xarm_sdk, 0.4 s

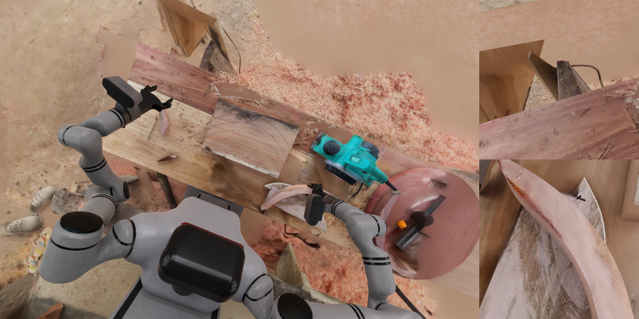R 224 -339 48, -2 16 -99, 96 27 3, 32. L 341 328 126, 57 -15 -81, -29 -96 -3, 64. Camera 313 14 908, -9 -4 -99, 39 -92 0
right.set_servo_cartesian([224.4, -338.5, 48.1, 178.5, -9.1, 106.0])
right.set_gripper_position(419)
left.set_servo_cartesian([341.3, 327.7, 126.1, -177.8, -36.1, -18.0])
left.set_gripper_position(850)

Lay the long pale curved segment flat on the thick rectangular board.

right.set_servo_cartesian([224.4, -338.0, 83.9, 178.7, -9.7, 106.0])
right.set_gripper_position(0)
